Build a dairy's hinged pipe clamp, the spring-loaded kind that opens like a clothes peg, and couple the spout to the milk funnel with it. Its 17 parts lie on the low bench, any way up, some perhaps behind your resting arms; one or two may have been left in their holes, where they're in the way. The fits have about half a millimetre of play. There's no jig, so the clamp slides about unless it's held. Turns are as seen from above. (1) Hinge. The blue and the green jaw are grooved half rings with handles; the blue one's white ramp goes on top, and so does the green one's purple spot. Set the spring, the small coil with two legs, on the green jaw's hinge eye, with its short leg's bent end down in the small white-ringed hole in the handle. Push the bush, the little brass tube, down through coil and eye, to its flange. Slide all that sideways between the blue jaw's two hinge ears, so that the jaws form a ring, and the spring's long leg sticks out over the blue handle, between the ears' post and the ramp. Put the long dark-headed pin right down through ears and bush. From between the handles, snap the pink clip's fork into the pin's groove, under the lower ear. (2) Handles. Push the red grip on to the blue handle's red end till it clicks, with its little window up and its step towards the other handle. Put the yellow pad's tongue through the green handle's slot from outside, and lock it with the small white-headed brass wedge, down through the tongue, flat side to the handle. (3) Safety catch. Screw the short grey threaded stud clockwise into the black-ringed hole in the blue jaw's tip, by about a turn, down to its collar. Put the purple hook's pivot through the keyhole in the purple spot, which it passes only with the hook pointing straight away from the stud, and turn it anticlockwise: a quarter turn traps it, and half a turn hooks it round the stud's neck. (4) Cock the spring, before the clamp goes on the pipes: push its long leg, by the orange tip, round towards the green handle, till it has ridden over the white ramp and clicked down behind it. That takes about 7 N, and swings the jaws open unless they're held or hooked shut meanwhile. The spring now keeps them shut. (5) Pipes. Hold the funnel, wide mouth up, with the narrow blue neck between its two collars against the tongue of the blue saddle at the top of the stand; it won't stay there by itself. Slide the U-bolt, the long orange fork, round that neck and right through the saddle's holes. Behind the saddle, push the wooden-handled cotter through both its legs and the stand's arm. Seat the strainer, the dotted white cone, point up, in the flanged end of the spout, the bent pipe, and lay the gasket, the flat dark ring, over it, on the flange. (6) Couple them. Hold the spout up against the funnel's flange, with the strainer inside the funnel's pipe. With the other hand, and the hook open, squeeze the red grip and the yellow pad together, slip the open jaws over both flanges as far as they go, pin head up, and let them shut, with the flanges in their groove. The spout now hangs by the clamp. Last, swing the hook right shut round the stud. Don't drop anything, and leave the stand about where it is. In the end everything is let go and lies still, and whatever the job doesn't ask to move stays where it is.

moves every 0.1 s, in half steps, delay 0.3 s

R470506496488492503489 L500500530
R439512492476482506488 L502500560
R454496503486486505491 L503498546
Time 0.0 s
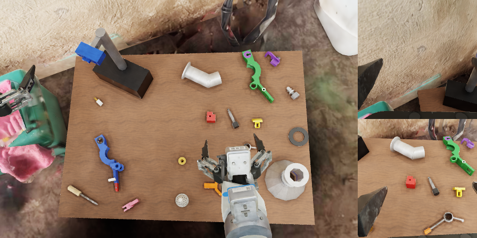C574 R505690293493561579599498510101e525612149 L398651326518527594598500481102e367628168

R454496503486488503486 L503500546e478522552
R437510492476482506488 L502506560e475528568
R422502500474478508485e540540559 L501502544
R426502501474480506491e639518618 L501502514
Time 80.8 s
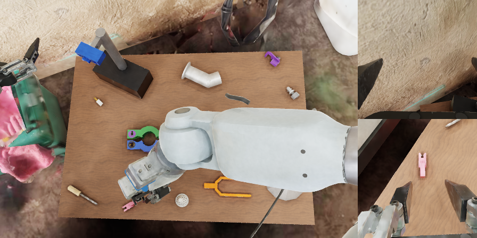C574 R449708261456586476448498585042e562600262 L399651340518527594598500481102e361634182

R494512494
R494512494498502496500
R496512494
R496506494500502498500
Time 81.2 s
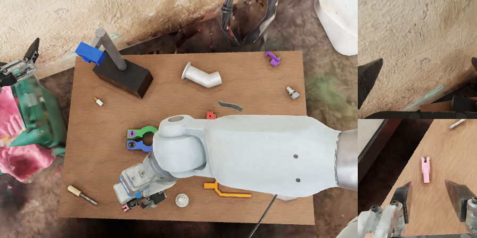C574 R447710259456587476449499586042e560602262 L399651340518527594598500481102e361634182

R500504496
hold
hold
hold
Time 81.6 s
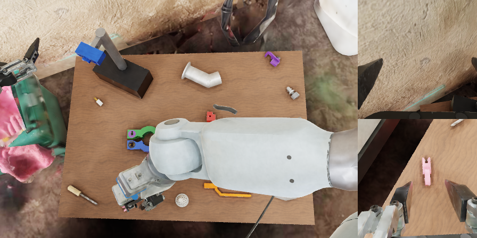C574 R447712258458587476451500587042e559604263 L399651340518527594598500481102e361634182

hold
R494510498500500500479
R490522497500500500479
R492526497498500500485
R496520498
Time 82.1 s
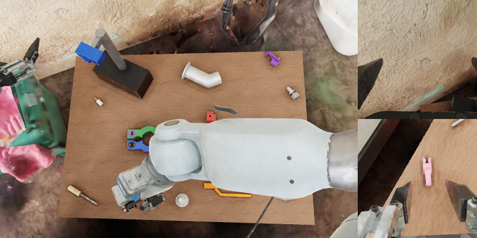C574 R446713258457587476450500587031e558605263 L399651340518527594598500481102e361634182

R498516500
R498514498
R498516496
R498516498
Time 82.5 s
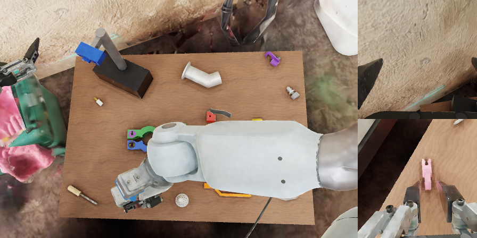C574 R445717258457587476450500587022e557607263 L399651340518527594598500481102e361634182

R498514498
R498510500
R498508500
R500504500
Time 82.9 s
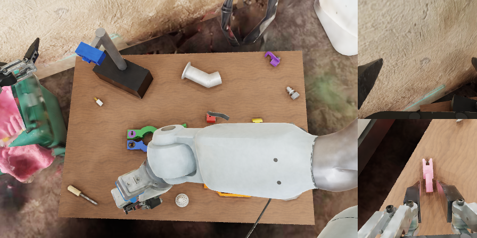C574 R444719257457587475451500587022e555608263 L399651340518527594598500481102e361634182

hold
R500502500500500500479
R500502500500500500479
R500502502500500500488
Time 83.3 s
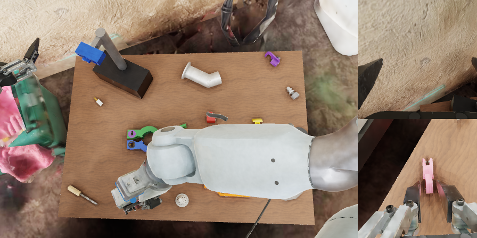C574 R444720257457587475450500587022e555609263 L399651340518527594598500481102e361634182

R500500502500500500494
R500500502500500500494
R500500502500500500494
hold
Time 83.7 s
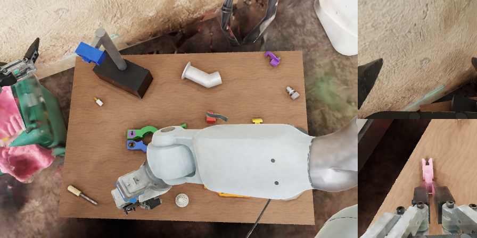C574 R444720257457587475450500587008e556608263 L399651340518527594598500481102e360633182

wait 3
R520484505500504500494 L517520485492510507500
R539468509502508500494 L536540469485520513500
R533470510502506500494 L530532474489518511500
R535478512500508500494 L528524478491516509492
R555486516500512500494 L530530476487516511492
R572490523502514498494 L536534473487518511494
R541492513500508500494 L523516486494512506500
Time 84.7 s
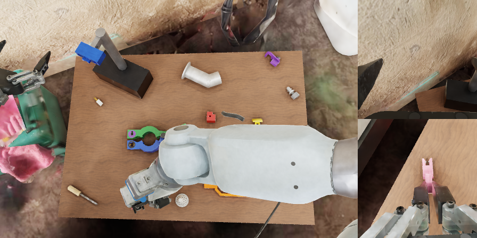C574 R453716259456587478456500590008e563602258 L405659335527539588595506468098e354631183

R534490524500508502494 L521518484492512507500e467488518
R545492537500512500494 L528530476489518511500e458484527
R564496550502516498494e531476462 L534534473487520513500
R538496531502510500494e518488473 L523520484492512507500
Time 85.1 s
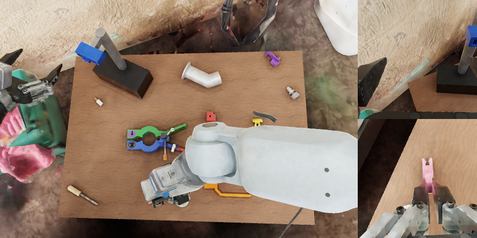C574 R461714261455587480461501592008e569598253 L409663331532546583591508460094e349629186

R533500534500510500494 L523518484494512504500
R535498546500512500494 L530530476490518507500
R551500565502514498494 L534538471489522509500e457480541
R531498544502508500494 L519522485494514506500e464482533
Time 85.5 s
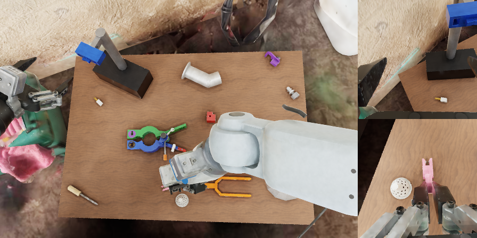C574 R472714270454587485470501595008e573594249 L415669326539554575585511448094e342626191

R531500544500510500494 L519524485494514504494
R538500549500512500494 L528532478492520505494
R551500567502514498494 L532538472490524507500
R531498544500510500494 L517524485494514504500
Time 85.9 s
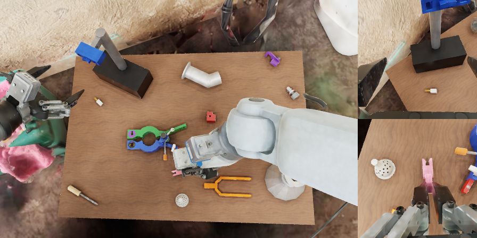C574 R477714277453587487475501597008e574592248 L420674323544559568578511439093e337624196

R506498550500512500494 L521526482494516502494e474484534
R486498563500518500494 L532538472492524505494e471482548
R487498565502518500494e488522507 L528538474492524505495
R471506544502514500494e484530505 L534538471492526505500
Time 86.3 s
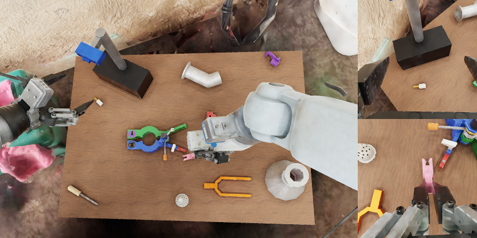C574 R484714287452587491484502599008e574592248 L425679318551563558569510429087e334622202

R452516526500512502494 L538546467492530505500
R455512513500506502494 L528536476494522502500
R482522505 L526538476494522500500
R496532502 L536544467494530498500
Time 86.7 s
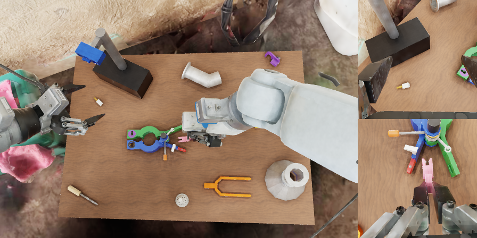C574 R477715297451587497495501600008e572596250 L433687311559568543553507416082e330621210

R498528498 L526538476496522498500
R502514498 L526538476498522496500
L540544467496530494500
L526538476496522496500
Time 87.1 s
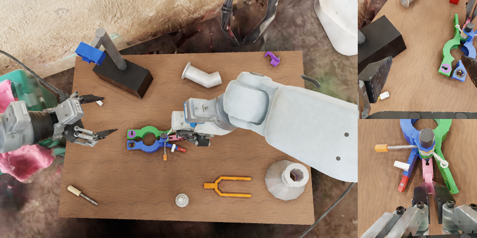C574 R475720298451587498496501600008e569600252 L439695305567568529536504407082e331622218

L523532482498518496500
L526532476498522496500
L526532476496520496500
L517526487498514498500
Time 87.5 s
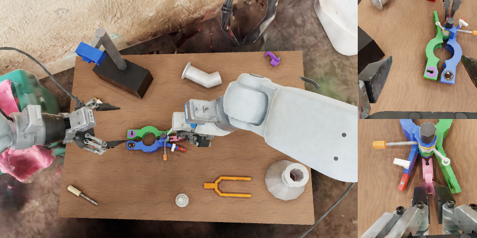C574 R475720298451587498496500600008e568600252 L444701301573566517522502402082e334624223

L513522491498510500500
L511520491498508498500
L512516493500506498500
L508516493
